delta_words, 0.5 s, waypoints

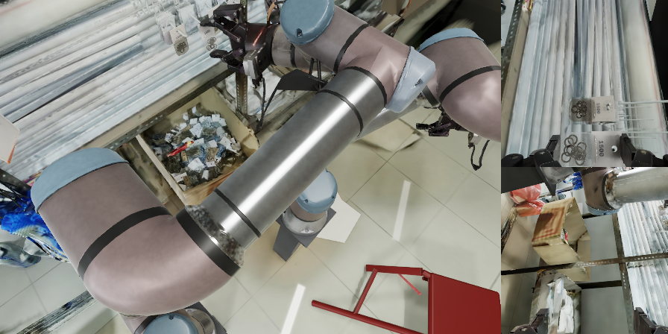R 573 764 606, -93 22 30, -16 -97 20, 87. L -91 423 553, -86 25 45, -18 -97 19, 66. Camera 1160, 0 88 47, 100 0 0

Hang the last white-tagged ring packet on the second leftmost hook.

R right 0 tipaway 0 open 1 L left 3 away 5 tipaway 0 close 40
